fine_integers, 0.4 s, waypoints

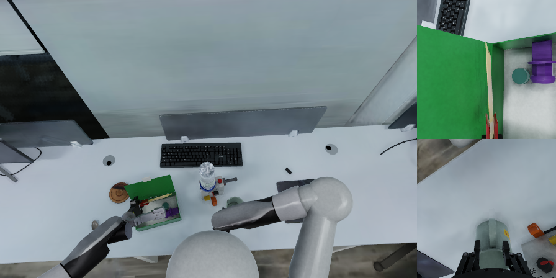R 298 -85 105, 22 -13 -97, 51 86 0, 34. L 389 321 98, 62 -7 -78, -77 -23 -59, 16. Camera 55 -5 1252, 50 0 -87, -4 -100 -2
29807,-8477,10468,7650,27865,-934,3414,38870,32063,9799,-20678,16837,-7862,1576

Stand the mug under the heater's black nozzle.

31122,-8943,6700,7058,28018,-912,3360,38855,31999,6487,-20696,16855,-7879,0
